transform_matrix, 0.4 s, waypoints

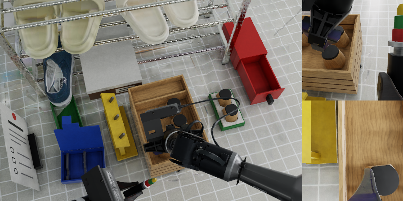R 302 -28 173, 46 3 -89, 6 -100 0, 54. L 174 84 231, 25 -82 -52, -97 -20 -15, 16. Camera 19 79 997, 43 -10 -90, -22 -98 0
right matrix: 0.885 0.055 0.462 0.302 0.049 -0.998 0.025 -0.028 0.463 0.001 -0.886 0.173; gripper: 0.054
left matrix: -0.018 -0.968 0.249 0.174 -0.536 -0.201 -0.820 0.084 0.844 -0.148 -0.515 0.231; gripper: 0.016

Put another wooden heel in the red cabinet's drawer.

right matrix: 0.882 0.059 0.468 0.300 0.052 -0.998 0.028 -0.022 0.469 0.000 -0.883 0.161
left matrix: -0.022 -0.968 0.251 0.174 -0.539 -0.200 -0.818 0.084 0.842 -0.153 -0.517 0.230; gripper: 0.000
